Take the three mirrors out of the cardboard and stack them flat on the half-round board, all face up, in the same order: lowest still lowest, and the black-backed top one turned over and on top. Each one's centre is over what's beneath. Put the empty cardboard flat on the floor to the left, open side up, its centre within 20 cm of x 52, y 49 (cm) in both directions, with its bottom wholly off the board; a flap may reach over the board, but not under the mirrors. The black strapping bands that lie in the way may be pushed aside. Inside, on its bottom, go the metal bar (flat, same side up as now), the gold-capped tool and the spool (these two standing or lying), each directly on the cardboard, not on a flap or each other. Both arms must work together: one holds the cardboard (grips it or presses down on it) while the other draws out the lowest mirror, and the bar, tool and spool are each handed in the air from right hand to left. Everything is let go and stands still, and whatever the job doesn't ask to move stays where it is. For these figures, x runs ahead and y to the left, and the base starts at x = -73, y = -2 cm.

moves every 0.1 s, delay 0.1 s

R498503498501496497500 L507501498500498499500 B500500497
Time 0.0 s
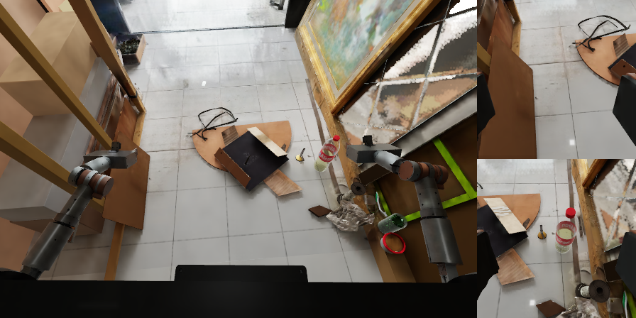C558 R607689377502565576600497500072e610647244 L376693380500567574600503497072e370647248 E500558

R493507495502492495500 L517504494499497498500
R489514490504485490492 L532506491498494496500
R486519486506478485492 L544508489498490495500
R484524481507473482490 L556509487497488494500
R481527479509470479492 L564510485497487493500e561493495
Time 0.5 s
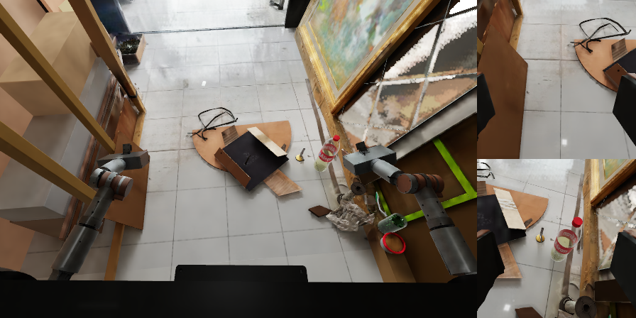C558 R602693374493558581594476525062e623643240 L389695377494568573599498510072e388647246 E500558

R481530477509469478490 L566509486497486492500e548490497
R481530477508468478491 L566510485497487493500
R481529478508468478490 L565509484497486493500
R483527480509468477492 L566508485497487493500e502500519
R482527480510468478489 L565508487497488494500e503499527
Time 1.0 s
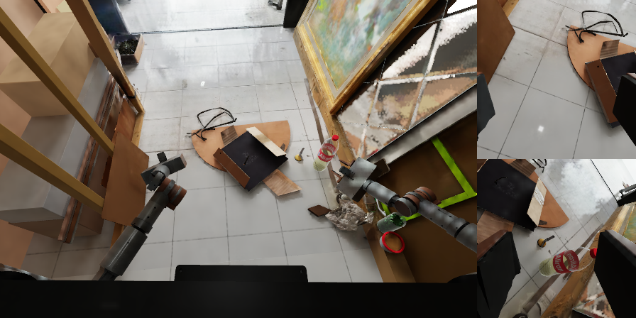C558 R594704366465552578546437563045e656623256 L427696368482574564590485542072e416639247 E500558

R482526481510469478491 L565508487497488494500
R482527480509469478490 L565507487498487493500
R482526481509469478492 L566507486498487493500e512488548
R485522484509472480490 L558506488497490495500e512485550
R487519486508476484491 L550503492498492496500
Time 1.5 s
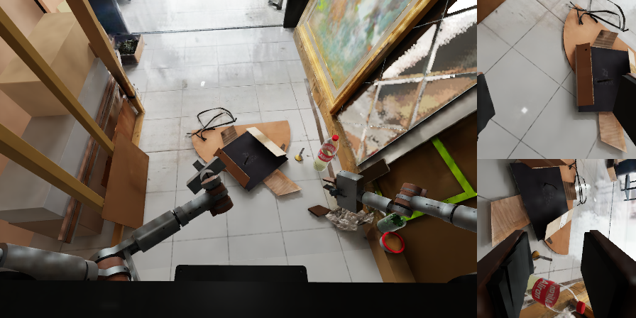C558 R584718355446558561478420556026e658615275 L460700360476580555572477565072e421635266 E500558

R492514490505484489500 L535503494499494497500
R496510493502490493500 L523502495499497498500
R500505497501495496500 L512501496
R502501499 L505501497
R502501498 L502502497e499499503
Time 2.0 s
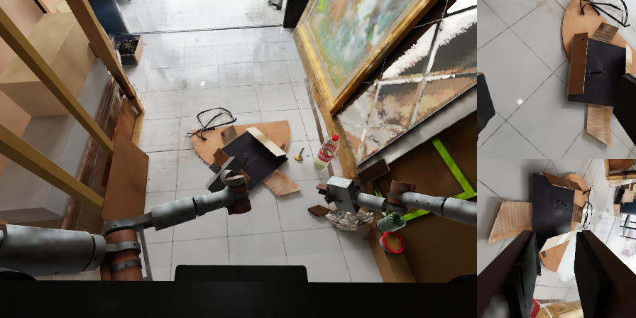C558 R580723352442562553454422542021e655614282 L473701359475582551565475572072e427629280 E500558

R503502499 L502502497
R503502499 L502502497
R503501498 L502502496
L501501497
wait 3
B505502499
B509503498
B514505498
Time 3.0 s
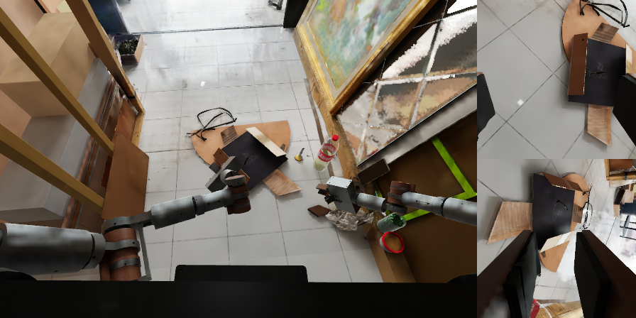C558 R579723352442562553454422542021e655614282 L473701359475582551565475571072e426628282 E500558

B517507497
B518508497
B518508497
B518508497
B517508497
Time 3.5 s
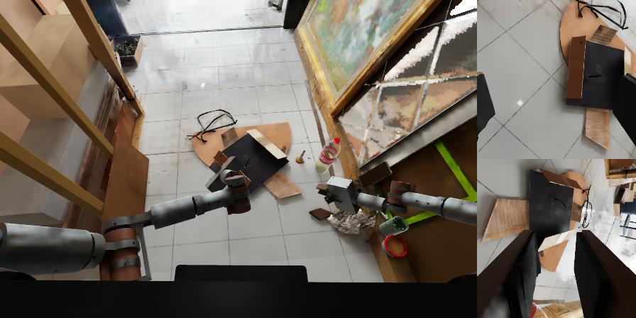C558 R584725355442562553454422542021e659616285 L478703363475582551566475571072e430630285 E500558

B517508497
B517508496
B518508496
B518508497
B518508497
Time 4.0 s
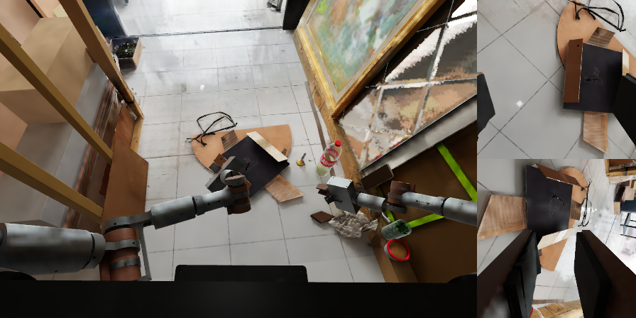C558 R582722354443562554455422543021e656613283 L476700363476582552567475570072e427627287 E500558

B518508497
B518508497
B518508496
B518507496
B518507497
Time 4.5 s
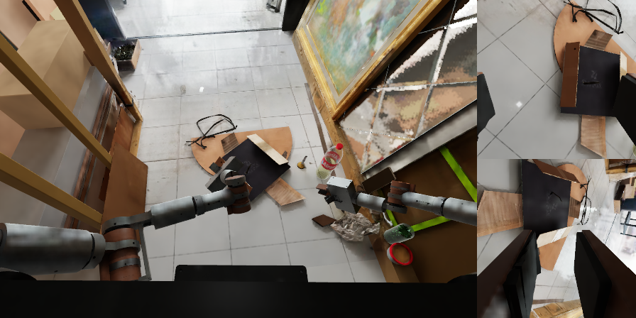C558 R582725354441562552453422541021e659616286 L476703360474582551564475573072e430630281 E500558

B517508497
B517508497
B517508497
B518508496
B518508496
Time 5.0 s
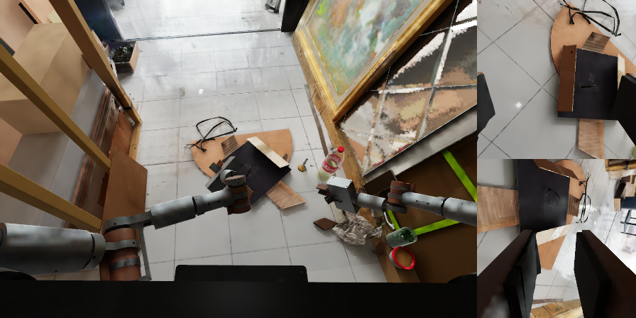C558 R585725354442562553454422542021e659616284 L478703362475582552566475571072e431631285 E500558

B518508497
B518508497
B518508496
B518508496
B518508496
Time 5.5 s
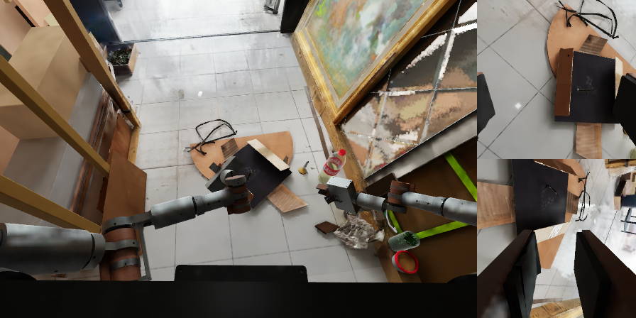C557 R584723354442562553454422542021e659614284 L478701362475582551566475571072e431629285 E500558

B518508497
B517508497
B517508497
B517508497
B518508497
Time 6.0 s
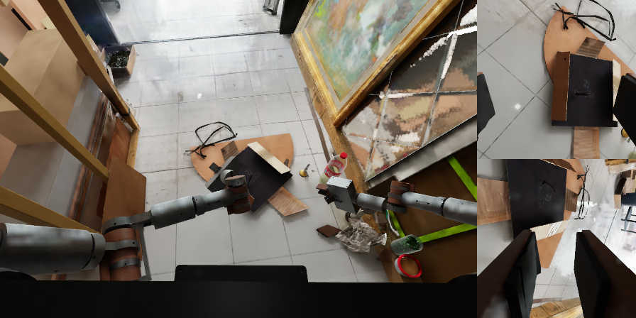C558 R585726353442562553454422542021e660617283 L479704361475582552566475571072e431631284 E500558

B518508497
B518508496
B518508496
B518508496
B518508497
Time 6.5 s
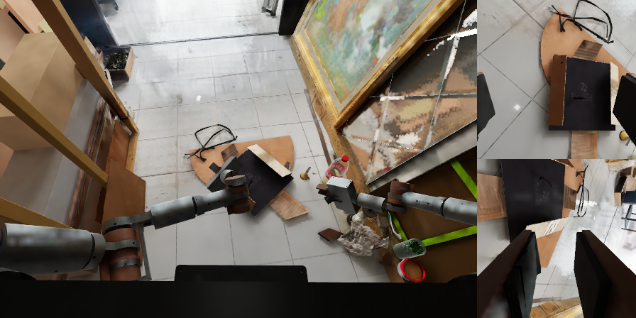C559 R584726352442562553454422542021e660617282 L478704359475582551566475571072e431631282 E500558

B518508497
B517508497
B517507497
B517507496
B518508496
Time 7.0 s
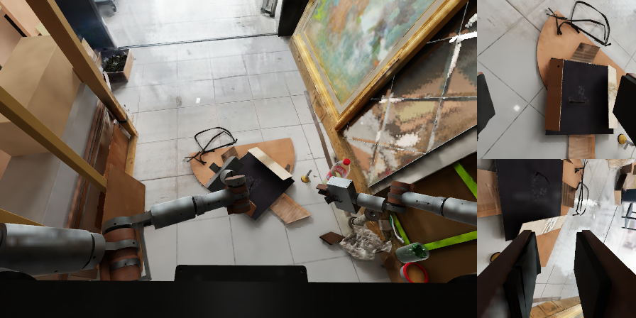C558 R585726353442562553454422542021e660617283 L479704360475582551566475571072e432632283 E500558

B518508497
B518508497
B518508497
B518508496
B518508496
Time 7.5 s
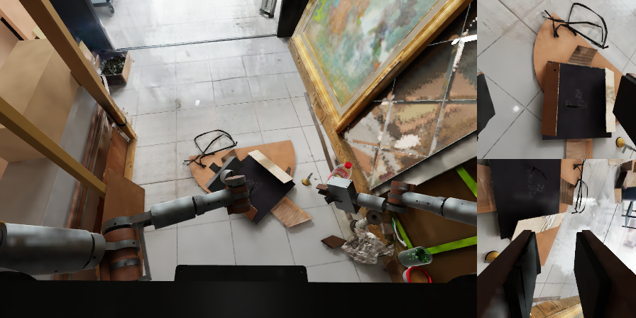C559 R585726349442562553454422542021e660617278 L479703357475582552566475571072e431631280 E500558

B518508496
B517508497
B517508497
B517508497
B518508496
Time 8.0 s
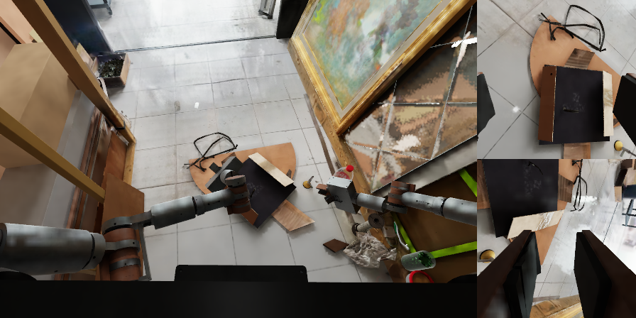C558 R584725352442562553454422542021e659616282 L477702359475582551565475572072e430630281 E500558

B518508497
B518508497
B518508497
B518508497
B517508496
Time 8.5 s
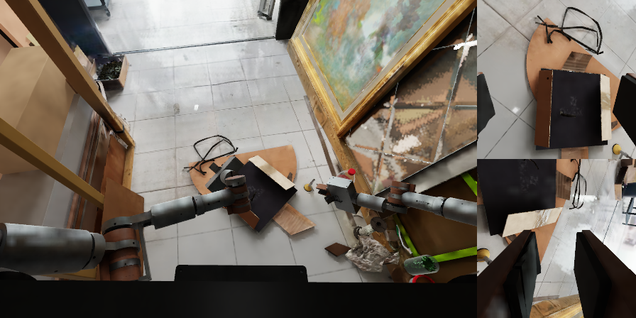C558 R588721356442562553454422542021e663612286 L482698364475582552566475571072e434626287 E500558

B517508496
B517508496
B518508497
B518508497
B518508497
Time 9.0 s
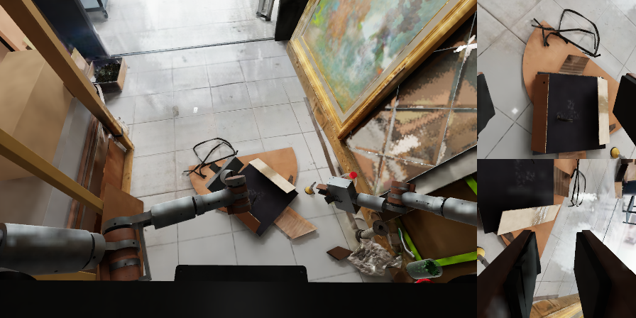C558 R587724354442562553454422542021e662615283 L481702362475582552566475571072e433629285 E500558

B518508496
B518508496
B518508497
B518508497
B517508497
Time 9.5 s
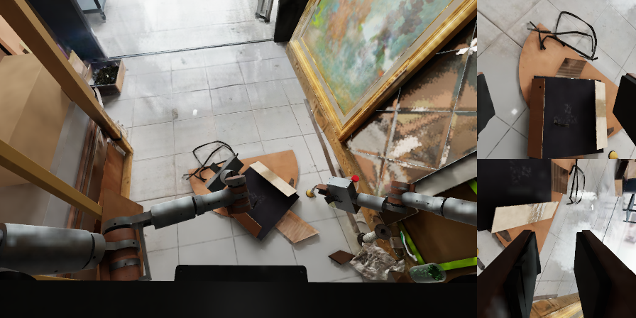C558 R583727353442562553454422542021e658618283 L477705361475582552566475571072e429632284 E500558

B517508496
B517508496
B517508496
B518508497
B518508497
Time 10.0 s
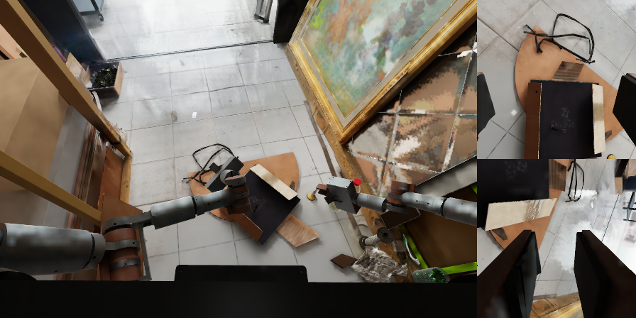C559 R583731351443562553455422542021e658622280 L477709359475582552566475571072e429636282 E500558

B518508497
B513506497
B508504498
hold
hold
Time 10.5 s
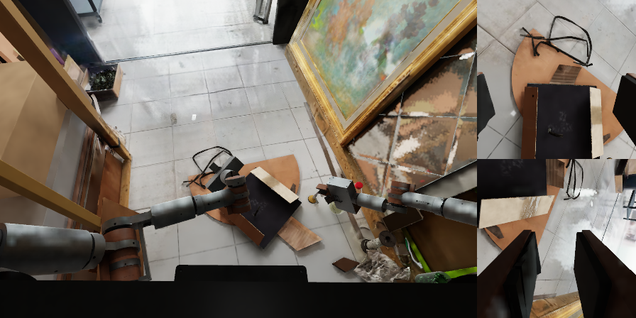C558 R585726352442562552454422542021e661618283 L479704359475582551565475572072e432632281 E500558

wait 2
R499507500e500508500 L500507500e501507500
R500514500e500515500 L500514500e501513500
R500518500e500518500 L500518500e501517500
R500518500e500518500 L500518500e500518501
R500518500e500518500 L500518500e500518501
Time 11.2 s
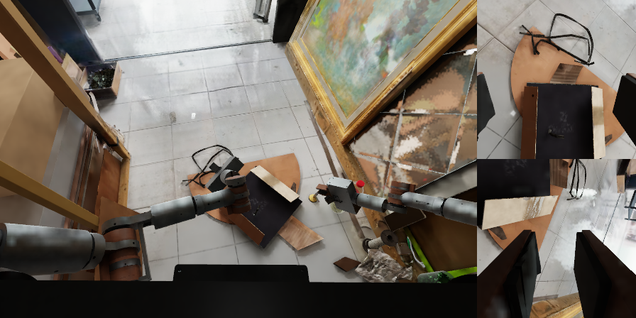C558 R582723353442562552454422542021e658614284 L476701360475582551565475572072e429628282 E500558

R500518500e500518500 L500517501e501518500
R500517500e500518500 L500517500e501518500
R500518500e500518500 L500518500e500518500
R500518500e500518500 L500518500e500517501
R500518500e500518500 L500518500e500517500
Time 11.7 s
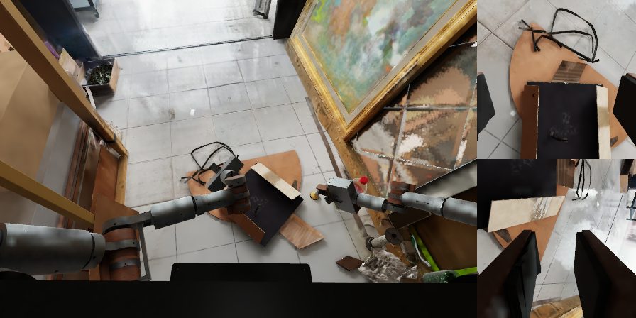C558 R589726350442562553454422542021e665617281 L483704358475582551565475571072e436631280 E500558

R500517500e500518500 L500518500e501518500
R500517500e500518500 L500518500e500518500
R500518500e500518500 L500518500e500518500
R500518500e500518501 L500517500e500518500
R500518500e500518500 L500517500e500518500
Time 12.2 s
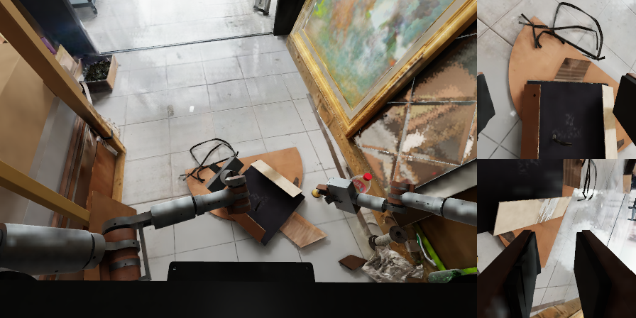C558 R585727352442562553454422542021e660618283 L478704360475582551565475572072e431632282 E500558

R500518501e500518500 L500518500e500517500
R500518500e500518500 L500518500e500517500
R500517500e500517500 L500518500e500518500
R500517500e500517500 L500518500e500518500
R500518500e500518500 L500518500e500518500
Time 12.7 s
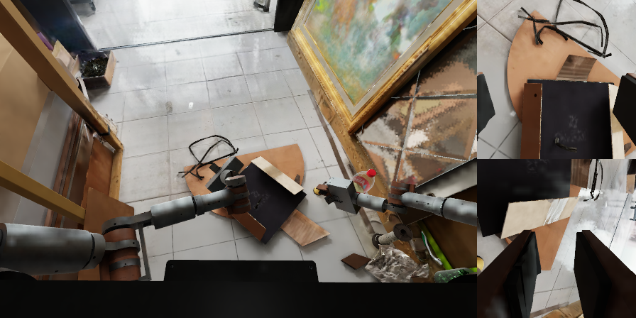C558 R586727351442562553454422542021e661617281 L479704359475582551566476571072e432632282 E500558

R500518500e500518500 L500518500e500518500
R500518500e500518500 L500517500e500518500
R500518500e500518500 L500517500e500517500
R500517500e500518500 L500518500e500517500
R500517500e500518500 L500518500e500518500
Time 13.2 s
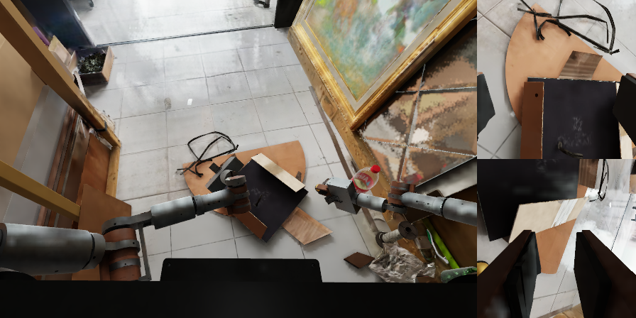C558 R586724352442562552454422542021e662615283 L480702359475582551565476572072e433629282 E500558

R500518500e500518501 L500518500e500518500
R500518500e500518501 L500518500e500518500
R500517501e500518500 L500518500e500518500
R500518500e500518500 L500518500e500518500
R500518500e500518500 L500517500e500517500
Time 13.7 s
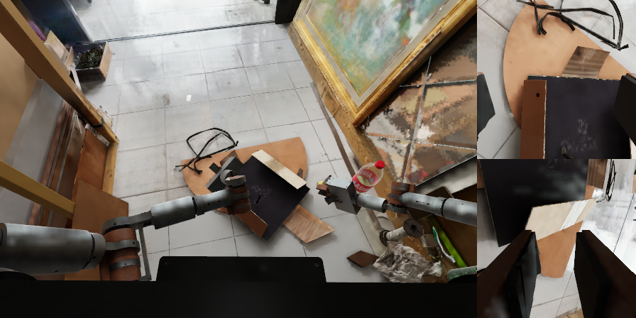C558 R583722354442562553454422542021e659613284 L477700361475582551566476571072e430627284 E500558

R500518500e500518500 L500518500e500517500
R500518500e500518500 L500518500e500518500
R500518500e500518500 L500517500e500518500
R500518500e500518500 L500518500e500518500
R500517500e500517500 L500518500e500517500
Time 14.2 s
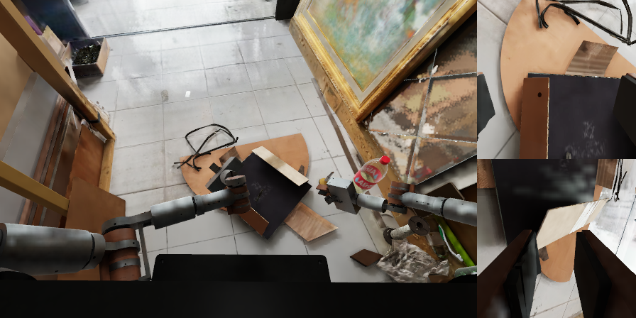C559 R587728351442562552454422542021e662618281 L480705358475582551565476572072e433632280 E500558

R500517500e500517500 L500518500e500517500
R500518500e500518500 L500518500e500518500
R500518500e500518500 L500517500e500518500
R500518500e500518500 L500517500e500518500
R500517501e500518501 L500518500e500518500
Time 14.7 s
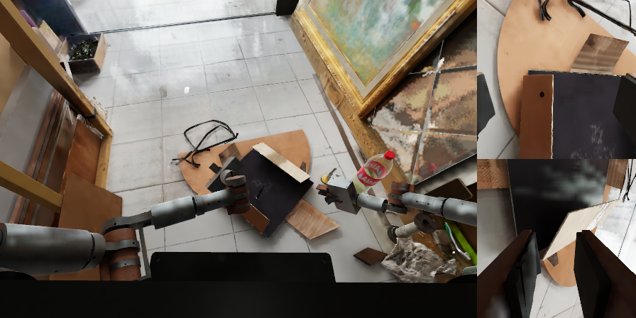C558 R585728351442562552454422542021e661619282 L479706358475582551565476572072e432633281 E500558

R500518500e500518500 L500518501e500518501
R500518500e500518500 L500518500e500517501
R500518500e500518500 L500518500e500517500
R500517500e500518500 L500517500e501518500
R500517500e500518500 L500517500e501518500
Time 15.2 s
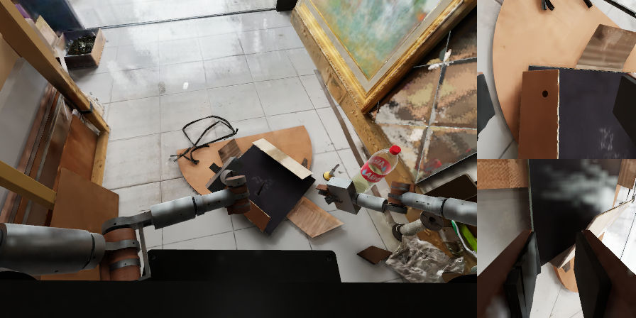C558 R585723354442562552453422541021e661614285 L479701360474582551565476572072e433628282 E500558

R500512500e500512501 L500512500e500512500
R500506500e500506501 L500506500e500506500
R500503500e501503500 L500503500e500504500
R500503500e501504500 L500503500e500505500
R500503500e502504501 L500502500e500506501
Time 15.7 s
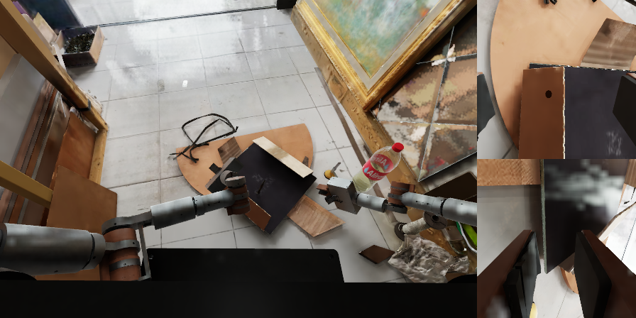C559 R587730346443562554454422543021e660620274 L480707355476582552567476570072e432634278 E500558

R500504500e501504501 L500503500e500504501
R500503500e501503500 L500503501e500504500
R500503499e502503500 L500503500e501505500
R500503500e501503500 L500504500e500504500
R500503500e500503500 L500503500e500503501
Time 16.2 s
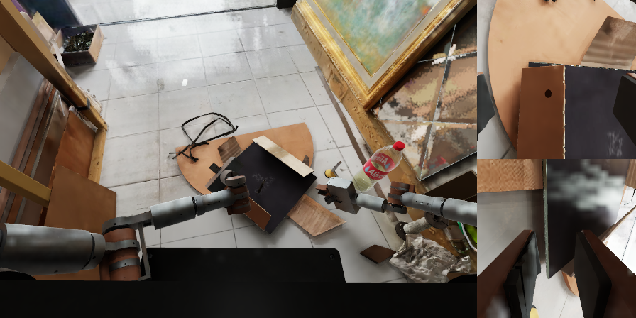C559 R586729345443562554455422543021e660620274 L480706355476582552567475570072e432634278 E500558

R500503500e501503500 L500503500e500504500
R500503500e502503501 L500503500e500505500
R500503500e503504501 L500503500e500506500
R500504500e501504500 L501503500e500505500
R500503500e501503500 L500502500e500504501
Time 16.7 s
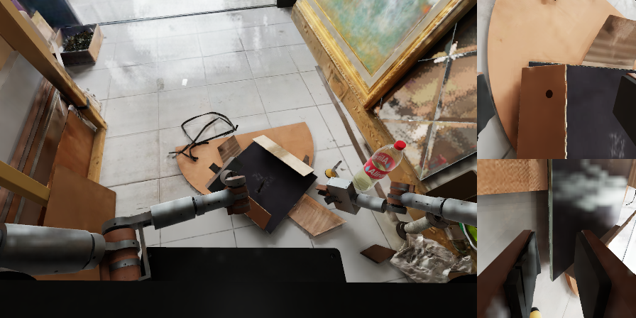C557 R584724354442562552454422542021e659614285 L477701362475582551566476571072e430628284 E500558

Re502502500 Le500504501
Re502501501 Le500504500
Re503501501 Le500504500
Re503501500 Le500504500
Re503501500 Le500504500
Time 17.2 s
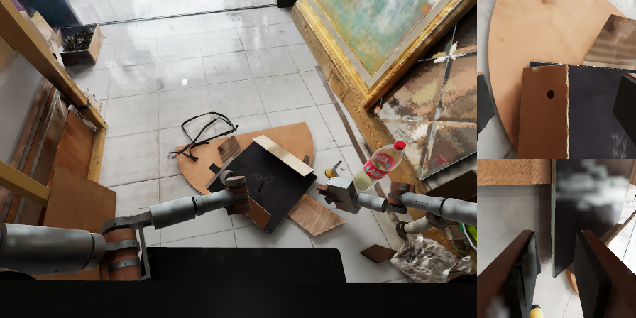C557 R584724355442563553454422542021e658614285 L477701362475582551566476571072e430628285 E500558

hold
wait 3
L503501501e502498504
L507500504e504494511
L508498506e504493512
L504498504e501497506
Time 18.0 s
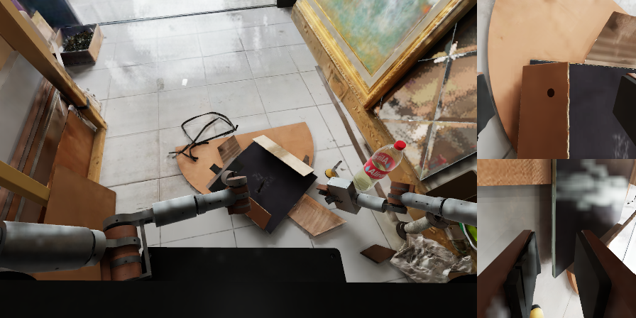C557 R584724355442563553454422542021e658614285 L478702362474582551565477572072e431627286 E500558

hold
hold
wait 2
R500501501 L500507500498501499500
R500502502 L500514500497501498500
R499503504 L499525500494501498500
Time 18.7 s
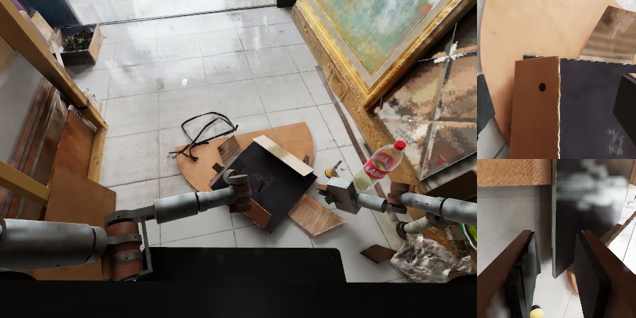C557 R584724355442563553454422542021e658615285 L480703362476583550566476571072e432625289 E500558

R498504505 L499535501490502497500e503488519
R498504506 L498533500491502497500e502487521
R498505507 L498528501493502497500
R497505507500501500500 L496517498495501499483
R496505506 L494507495498500500483
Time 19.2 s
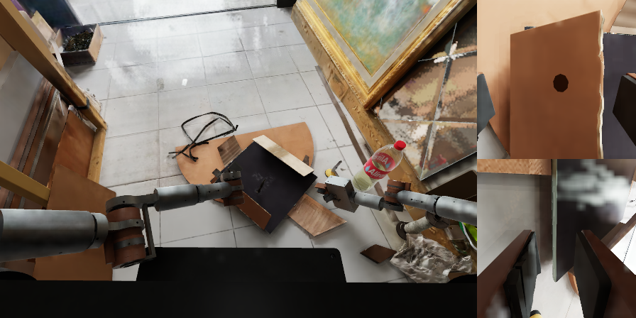C557 R583726357443563553454422542021e655616287 L479720362482591538567484572066e432621295 E500558

R495506506 L494503493499500499479
R494507506 L493501492500500500483
R493507506 L492502492500500500480
R494507505 L493502492500500500484e486508499
R496505504 L494501493500500500479e487507500
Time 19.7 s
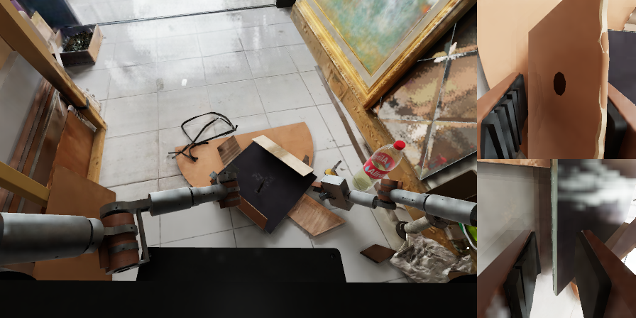C557 R581730360443563553454422543021e650618289 L476720359483592537567483573030e428625293 E500558

R498502502e497502501 L496501497500501500483e495505495
R499501501 L496501496500500500495
Re498501501 L497501497500499500493e499504494
L499501498500500500493
L499501497
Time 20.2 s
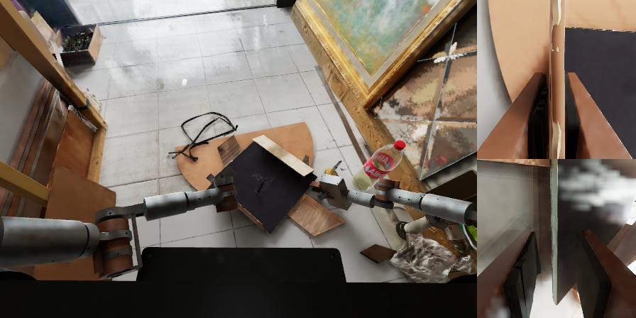C557 R580731361443563553454422542021e648619290 L473720356482591536567484572006e424628291 E500558

L499501499500500500496
hold
hold
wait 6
R499501501
R498502501
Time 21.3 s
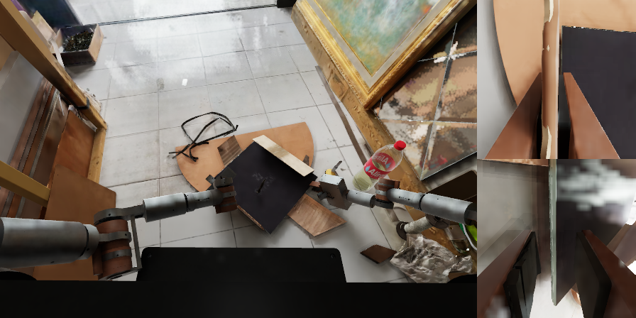C557 R580731361443563553454422542021e648619290 L473721356482591536567484573003e424628290 E500558

R498501502
R498501502
R499501501
R499502501
R499502501
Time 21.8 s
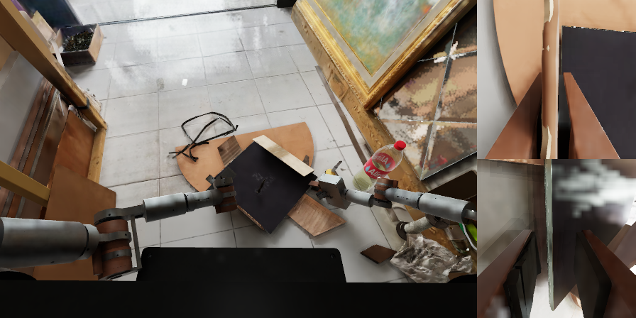C557 R579731362443563553454422542021e647619290 L473721356482591536567484573003e424628290 E500558

R499502501
R499502501
R498502502
R498502502
R498502501
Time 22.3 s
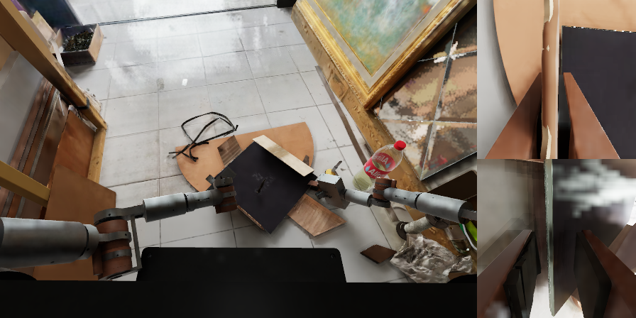C557 R578732363443563553454422543021e645620291 L473721356482591536567484573003e424628290 E500558

R499502501
R499502501
R499502501
R499502501
R498502502
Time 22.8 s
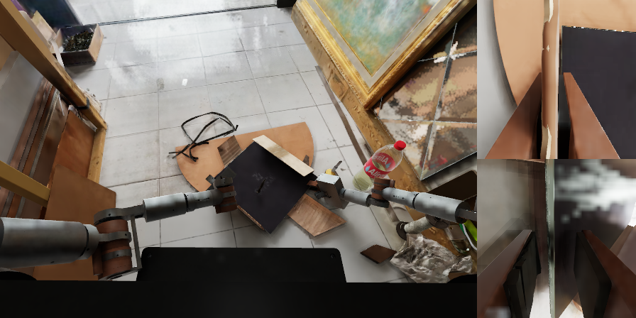C557 R578733363443563553454422543021e644620291 L473721356482591536567484573003e424628290 E500558

R498502502
R499502501
R499502501
R498502502
R500500500
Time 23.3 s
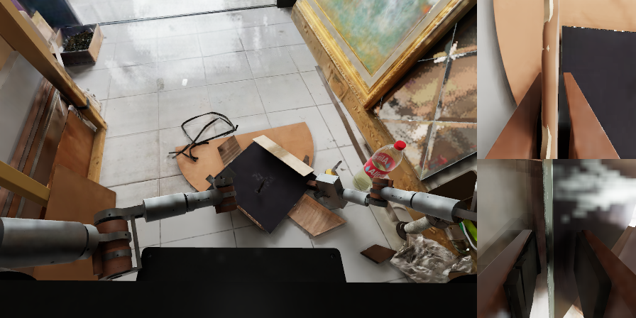C557 R577733364443562553454422542021e642621292 L473721356482591536567484573003e424628290 E500558

R500500500
hold
hold
hold
hold
